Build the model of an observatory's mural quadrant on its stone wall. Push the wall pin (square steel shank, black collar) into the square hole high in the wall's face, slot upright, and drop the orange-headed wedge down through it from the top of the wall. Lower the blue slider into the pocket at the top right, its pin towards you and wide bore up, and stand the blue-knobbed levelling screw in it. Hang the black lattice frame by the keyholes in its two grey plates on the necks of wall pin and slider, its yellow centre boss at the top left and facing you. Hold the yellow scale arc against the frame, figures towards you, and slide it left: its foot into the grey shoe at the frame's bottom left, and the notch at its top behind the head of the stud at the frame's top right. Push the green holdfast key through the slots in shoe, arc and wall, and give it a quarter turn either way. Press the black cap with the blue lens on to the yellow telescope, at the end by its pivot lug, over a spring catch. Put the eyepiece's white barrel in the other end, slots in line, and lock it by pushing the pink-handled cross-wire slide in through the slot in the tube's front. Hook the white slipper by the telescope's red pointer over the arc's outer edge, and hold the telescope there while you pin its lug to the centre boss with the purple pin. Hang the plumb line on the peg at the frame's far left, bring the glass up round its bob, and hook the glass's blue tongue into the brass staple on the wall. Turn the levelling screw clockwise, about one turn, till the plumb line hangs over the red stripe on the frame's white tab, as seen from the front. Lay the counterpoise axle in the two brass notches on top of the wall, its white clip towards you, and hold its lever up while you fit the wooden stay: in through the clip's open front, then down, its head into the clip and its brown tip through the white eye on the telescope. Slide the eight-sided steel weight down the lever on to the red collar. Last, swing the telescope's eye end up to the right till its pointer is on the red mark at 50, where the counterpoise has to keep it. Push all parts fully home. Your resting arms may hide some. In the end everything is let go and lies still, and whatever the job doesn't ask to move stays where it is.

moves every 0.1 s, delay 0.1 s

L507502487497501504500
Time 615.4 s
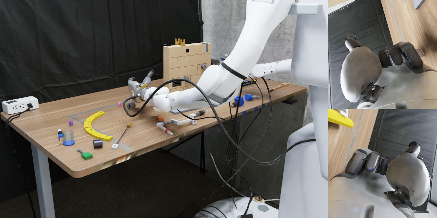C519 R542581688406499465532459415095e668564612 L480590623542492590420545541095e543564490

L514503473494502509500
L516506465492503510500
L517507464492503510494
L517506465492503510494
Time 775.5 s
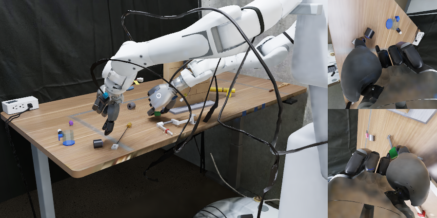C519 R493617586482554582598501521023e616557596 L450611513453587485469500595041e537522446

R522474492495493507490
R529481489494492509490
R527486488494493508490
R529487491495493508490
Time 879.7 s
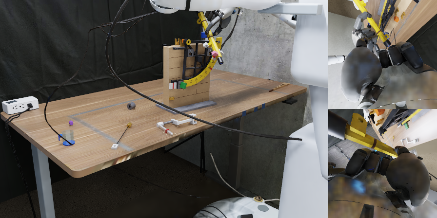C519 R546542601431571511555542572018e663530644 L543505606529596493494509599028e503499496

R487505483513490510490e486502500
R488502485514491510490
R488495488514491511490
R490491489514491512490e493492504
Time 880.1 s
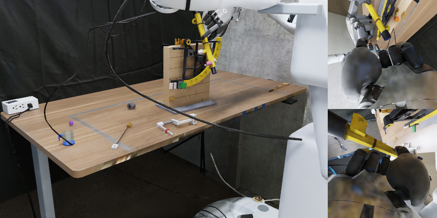C519 R541544597421560515542534584018e658532644 L543505606529596493494509599028e503499496

R491484493513491513490e498485507
R494483495513490512490
R495479497512490512490 Le500494497
R496474498512491514490 Le500494497
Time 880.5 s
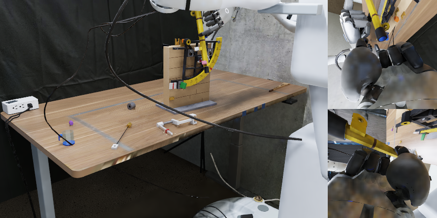C519 R538538595410543513525524594018e657528646 L543505606529595493494509599028e503498496

R497471499512490514490e505484507
R498470500511490514490e505482507
R498482500507494508490
R500491496502497503490
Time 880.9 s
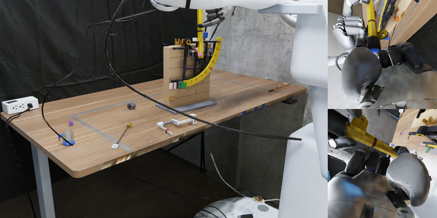C519 R537529596404526507511513599018e658524648 L543505606529596494494508599028e503498497

R500494496 L489500511499500497500
R500494496 L479499522499501494500
R500495496 L473498529499501492500
R501496495 L483498520499500494500
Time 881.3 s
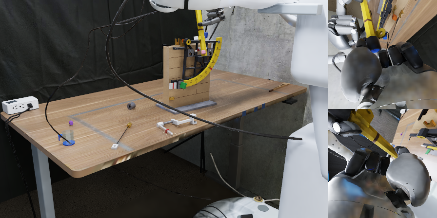C519 R537529596404525508511512599018e658523648 L537505612534594491497510599028e502499502

R502497494 L481497517499500493500
R502498494 L474496518499501490500
R501498495 L468498521499500489500e501496525
R500499498 L473503501499500488505e500499504
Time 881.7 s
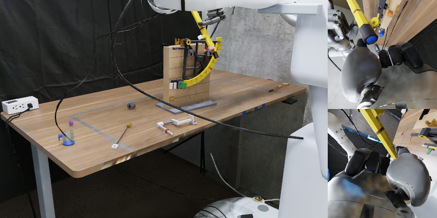C519 R537528594403525506509513599018e658523648 L527504618547587489501512599029e502501509

L477508480499500487505
R499500502 L480510475498499489500
R498499503 L486516474498499488500
R499499503 L494516474499501488500
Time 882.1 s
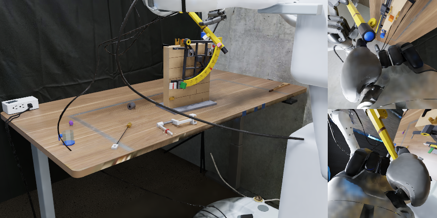C519 R538528594403525505509513599018e658523648 L522507609562578488504512599032e502503505

R499500503 L495518475498500490500
R499500502 L496513483498500493500e501501483
L502508487499501494505e501498488
L506506490499502495505
